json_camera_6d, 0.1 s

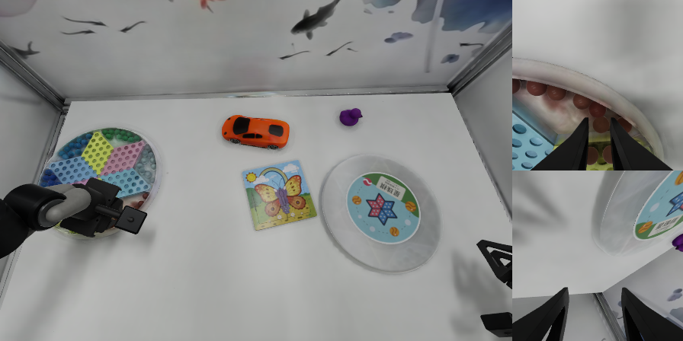R 448 154 448, -9 -36 93, -80 -53 -28, 44. L -315 102 526, -2 39 92, -31 87 -38, 17. Camera 551, 1 -39 -92
{"right": {"position": [0.448, 0.154, 0.448], "rotation": [-0.596, 0.768, 0.236, -0.798, -0.532, -0.285], "gripper": 0.044}, "left": {"position": [-0.315, 0.102, 0.526], "rotation": [0.951, 0.291, -0.105, -0.309, 0.872, -0.379], "gripper": 0.017}}

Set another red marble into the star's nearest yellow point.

{"right": {"position": [0.448, 0.155, 0.448], "rotation": [-0.596, 0.768, 0.236, -0.797, -0.532, -0.284], "gripper": 0.045}, "left": {"position": [-0.315, 0.102, 0.529], "rotation": [0.950, 0.293, -0.103, -0.310, 0.874, -0.374], "gripper": 0.017}}
